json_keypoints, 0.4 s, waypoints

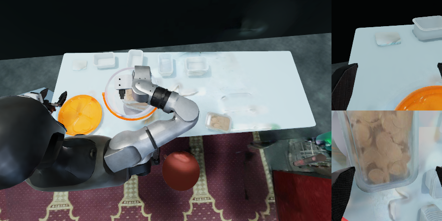R 246 -162 164, 20 16 -97, 98 -8 19, 81. L 295 211 111, 93 -25 -29, -25 -97 3, 82. Camera -17 -239 764, 27 -2 -96, -9 -100 0
{"right": {"points": [222.1, -181.2, 280.1, 196.4, -157.7, 154.6, 295.4, -165.3, 173.6]}, "left": {"points": [183.5, 240.7, 146.0, 281.8, 161.7, 112.7, 307.4, 260.6, 110.1]}}

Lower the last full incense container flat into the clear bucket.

{"right": {"points": [218.2, -231.8, 330.2, 221.2, -174.4, 213.1, 309.9, -218.3, 238.5]}, "left": {"points": [183.6, 240.8, 146.1, 281.8, 161.8, 112.8, 307.4, 260.7, 110.2]}}
